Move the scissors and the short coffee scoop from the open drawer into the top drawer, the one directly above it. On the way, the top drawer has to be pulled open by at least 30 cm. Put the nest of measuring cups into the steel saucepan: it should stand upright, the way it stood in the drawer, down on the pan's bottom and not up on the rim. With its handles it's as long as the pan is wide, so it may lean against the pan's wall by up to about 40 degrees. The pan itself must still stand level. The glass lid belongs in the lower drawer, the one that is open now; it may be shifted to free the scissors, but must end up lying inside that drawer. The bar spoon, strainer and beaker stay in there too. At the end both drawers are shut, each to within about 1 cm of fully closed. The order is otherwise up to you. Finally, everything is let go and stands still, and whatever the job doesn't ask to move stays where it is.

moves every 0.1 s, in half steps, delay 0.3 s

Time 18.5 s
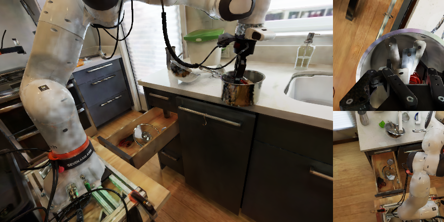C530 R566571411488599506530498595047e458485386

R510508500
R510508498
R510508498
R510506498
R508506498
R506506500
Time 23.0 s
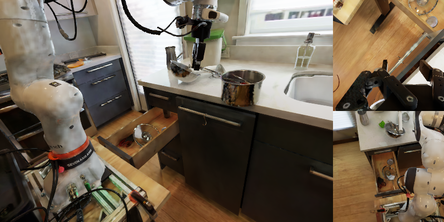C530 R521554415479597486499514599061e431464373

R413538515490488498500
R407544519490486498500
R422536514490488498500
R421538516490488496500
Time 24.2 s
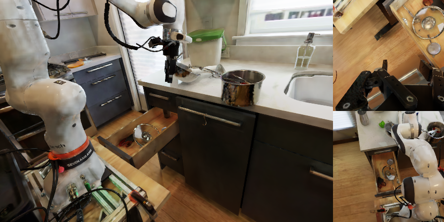C530 R492570429481594471478525594061e424462373

R426538512492484492500
R419542516492484492500
R432534508494486492500
R432536510494486490500
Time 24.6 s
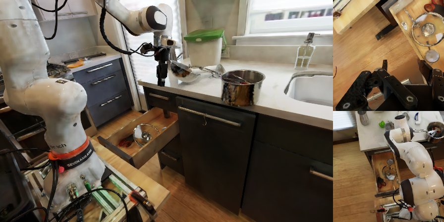C530 R482576434485593467471528592061e422462374

R430540512494484490500
R423546516492484490500
R436538510494486490500
R436542512494486490500
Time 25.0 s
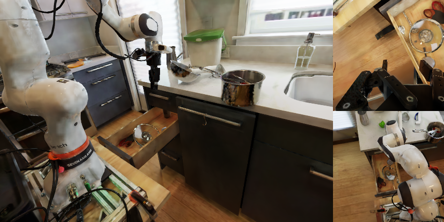C530 R471581439490593464464530588061e420462376

R436544514494486490500
R429548518494484490500
R444542512494488490500
R442546514494486490500
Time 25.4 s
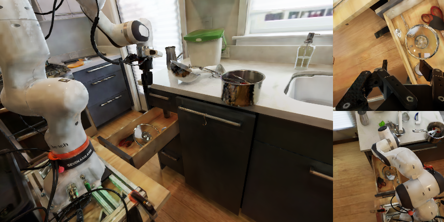C530 R461586444494592462458532585061e418463378

R441550516496486490500
R435556520496484490500
R448546512496488490500
R452554513496486490500
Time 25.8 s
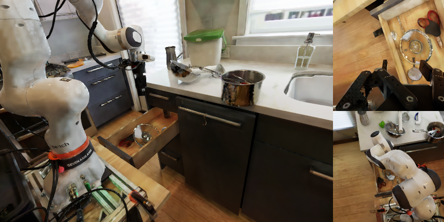C530 R452592449498592461453534581061e416464383

R456562515498486490500
R453572521498484490500
R464560513496486490500
R470568513496486490500
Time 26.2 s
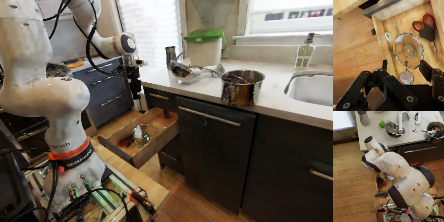C530 R445599453502592461448535578061e415466387

R478574515496486490500
R479582523496484490500
R485568518496486492500
R491574520496486492500
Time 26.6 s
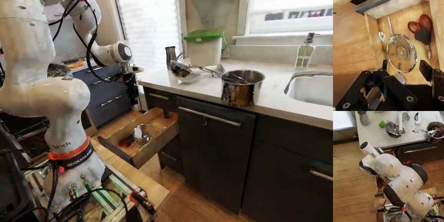C530 R439608456506592461444536575061e414469394

R499574518496486492500
R503572518496488492500
R502566514496488492500
R502552510496490492500
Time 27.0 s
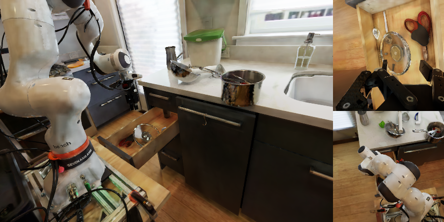C530 R437619459510591461440537571061e413474402

R502542508496490494500
R502532508496490494500
R502526506498492494500
R502524504498492494500
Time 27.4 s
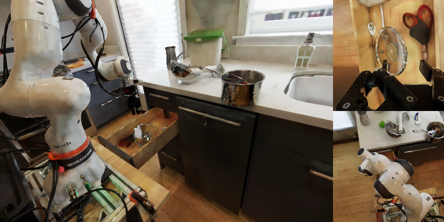C530 R438628461512591460437539568061e413479408

R502522502498492496500
R502520502498492496500
R502520502498492496500
R500518500498492496500
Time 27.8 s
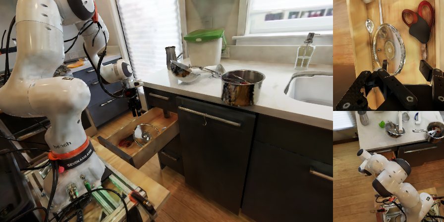C530 R438632462514590459437539566061e414483412

R500512498498492496500
R500508498498492496500
R498504498498492496500
R498500496498492496500
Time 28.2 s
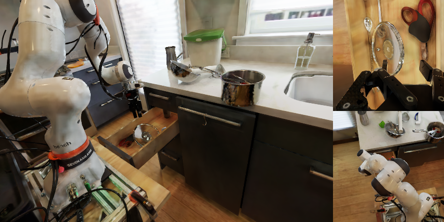C530 R439634463514590459436540566061e414484413

R498500496498494496500
R498500494498494496500
R498500494
R498500494
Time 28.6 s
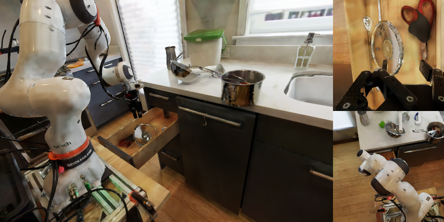C530 R439635463515590459435540565061e413485414

R498498494
R500498494
R500498494
R500498494
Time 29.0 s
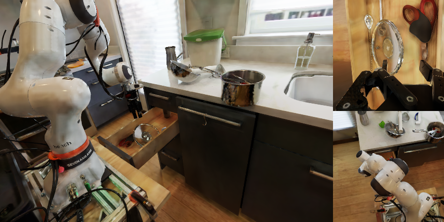C530 R439635463517590459434541563061e413485414

R500498494
R500498496
R500496498
R500496498
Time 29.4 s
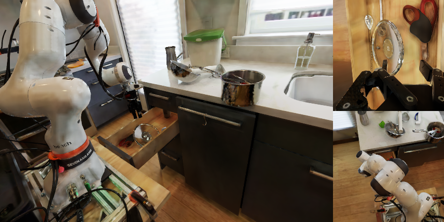C530 R439635463517589459435542563061e413485414

R500496500
R500496500
R500496500
R500496500
R500496500
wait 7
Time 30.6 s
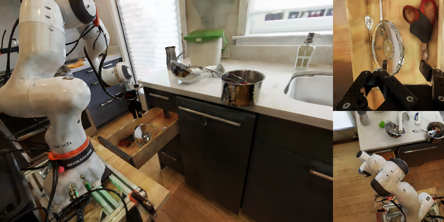C530 R438635463517590459435542564061e413485414

R504524494498502498476
R508542490494504496476
R508546490494504494479
R510556490496502494489
R510556494
R510554500
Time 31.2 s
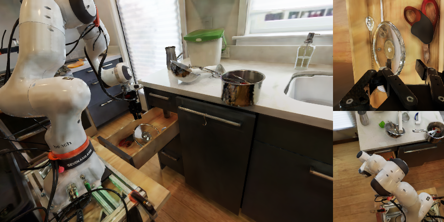C530 R439637460518588457436544564037e413486415

R510546506
R510542506
R508538508
R508538508
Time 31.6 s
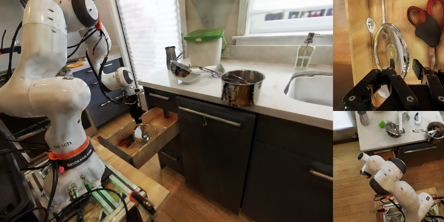C530 R440642458519587455437546563036e413488417

R508534508
R508536506
R508536504
R506534506
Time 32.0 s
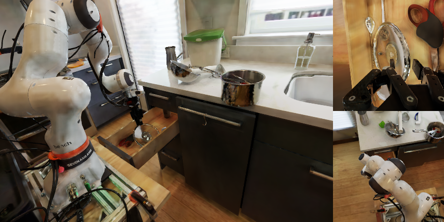C530 R440644457519587455437546563036e413490418

R506530506
R504526508
R504522510
R504520510
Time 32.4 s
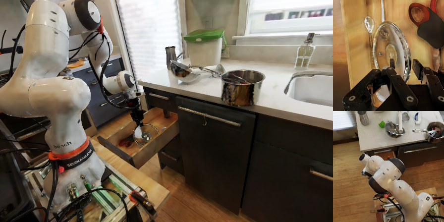C530 R441646456519587455437546563036e413491419

R504520510
R504518508
R504514506
R504508506
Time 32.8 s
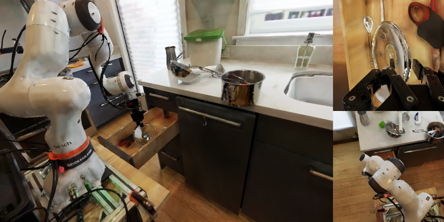C530 R441647456519588456437545563036e413492419

R502502508
R502498508
R502498504
hold
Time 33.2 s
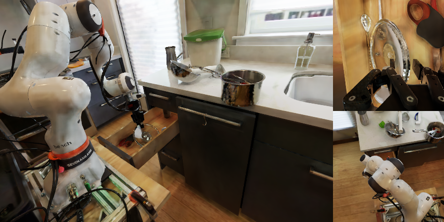C530 R441649457519588457437545564036e413493420

hold
R500498496
hold
hold
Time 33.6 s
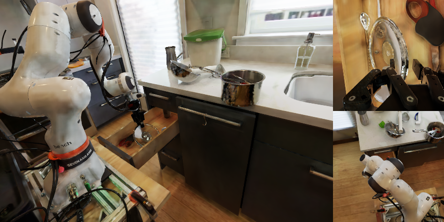C530 R442649458519588457437545564036e413493420

hold
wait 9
R498498500500502500464
R498498500500502500464
R498498502500502500468
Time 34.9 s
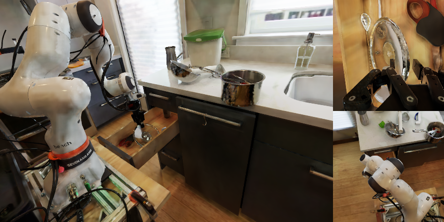C530 R442649457519588456437545564034e413493420

R498498502500502500478
R498498502500502500487
R498500502500502500487
R498500502500500500487
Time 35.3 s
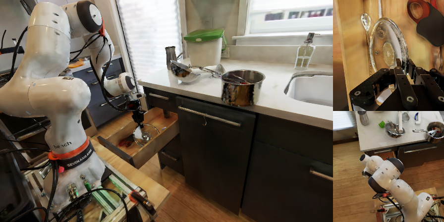C530 R442649457519588456437545564014e413493420

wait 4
R500470500
R500440500
R502418502500492500490
R500402506502482500490
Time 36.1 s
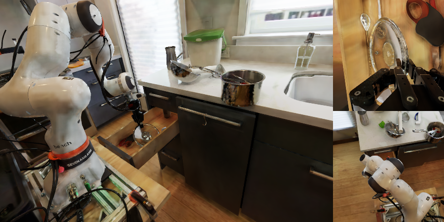C530 R441648457519588456438546564014e413492419

R500418504502466500490
R498442496500452500490
R496464490498444500490
R494480490498440500490
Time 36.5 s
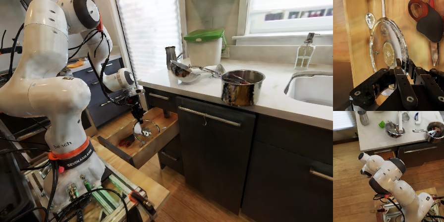C530 R443638461523588458434546560014e412488416

R496488496500438502490
R498488500502438502490
R500486502502438504490
R502484502500438504490
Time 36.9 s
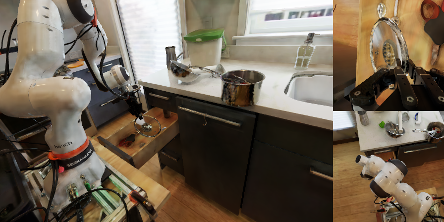C530 R442636461534587463423548543014e410484413

R502484502500438504490
R500484502500438502490
R500486502500436504490
R498488500500436504490
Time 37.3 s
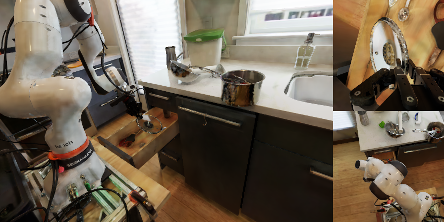C530 R443635463543586473415549520014e408483412

R502490502500436506490
R504490504500438506490
R508492504498438508490
R508494504498438508490
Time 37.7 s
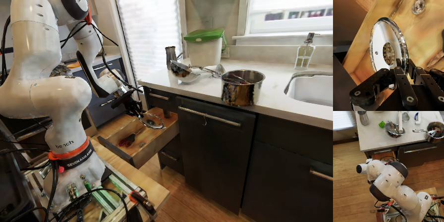C530 R445635465550585486413550496014e408481411

R508496504498438508490
R508498502498436508490
R504502502496436508490
R502506500496438508490
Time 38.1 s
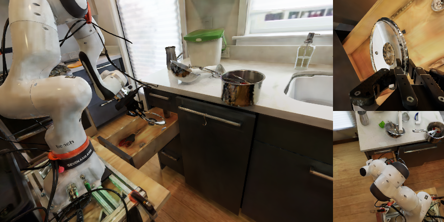C530 R449635468552586502419550469014e408480410

R496512500496442508490
R492516500496446508490
R492526504498460508490
R492534508498472508490
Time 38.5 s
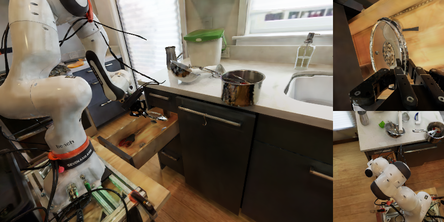C530 R453635469549586514430549448014e410481410

R490544510498484508490
R488550508498490510490
R486550504498494510490
R484540502498496512490
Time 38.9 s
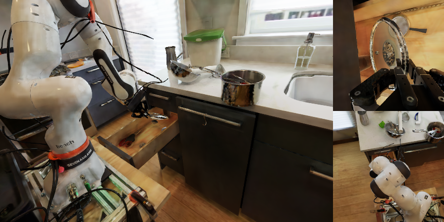C530 R454638470547585521439549438014e410484413

R482536499498496512490
R482530499498496512490
R482528497498496512490
R480526495496496512490
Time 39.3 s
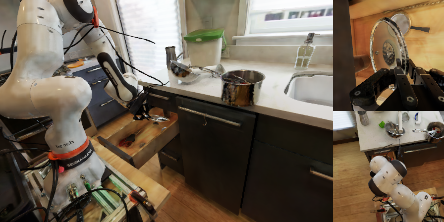C530 R455643471547585521440549437014e411487416

R480526495496496510490
R480526495498496510490
R480522495498496510490
R482518493498496510490
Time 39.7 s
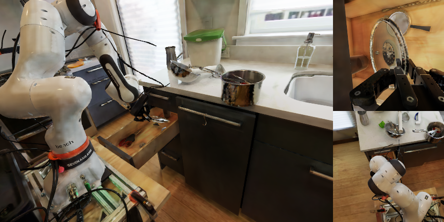C530 R455645472547586521440549437014e411489418

R482512493498496510490
R482508493498496510490
R482506491498496510490
R482506491498496510490
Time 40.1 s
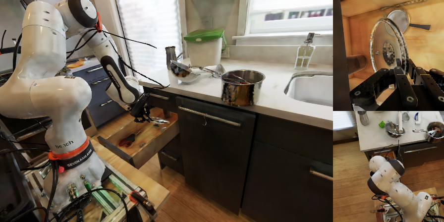C530 R455647472547586521439549437014e411491419

R484506492498496508490
R490504494498498506490
R494504496
hold
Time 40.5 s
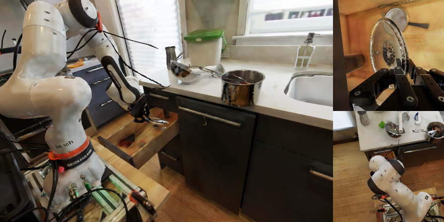C530 R453648471544587521439546436014e412491419

hold
hold
hold
R500500500500500500519
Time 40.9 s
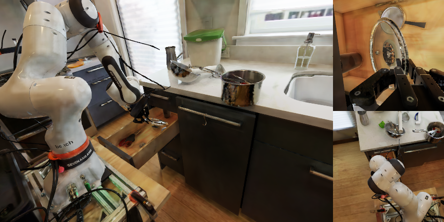C530 R453648471543588521438545435014e412491419

R500500500500500500519
R500500500500500500518
R500500498500500500509
hold
R500502496
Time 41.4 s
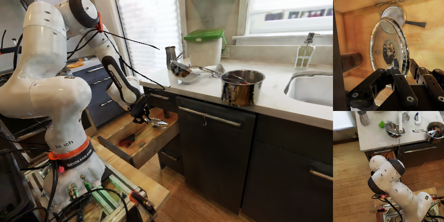C530 R453648471543588521439545436032e412491419

R500500496
R500500496
hold
hold
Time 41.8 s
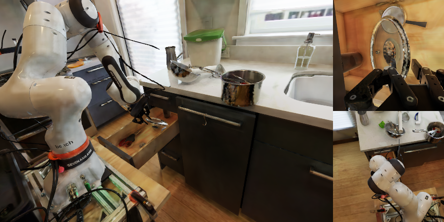C530 R453648471543588521439546435032e412490419

hold
R486474490
R471446483
R455416467500506502500
R441392454500512504500
R438398432500526510500
R445412414498536514500
R455432401496544516500
